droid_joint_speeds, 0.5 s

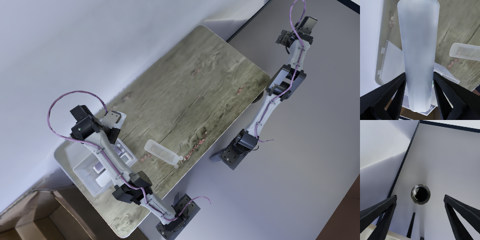R joints -74 148 139 -40 0 0, 178 -858 123, 18 -63 -76, -96 -27 0, 88. L joints -6 135 141 -89 4 60, 473 167 177, 12 -8 -99, -91 -40 -8, 51. Camera 137 68 990, 18 -19 -96, -72 -69 0

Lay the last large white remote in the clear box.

[0.00, 0.00, 0.00, 0.00, 0.00, 0.00, 0.02, 0.27, -0.11, -0.19, -0.03, 0.04, 0.63, 0.59]
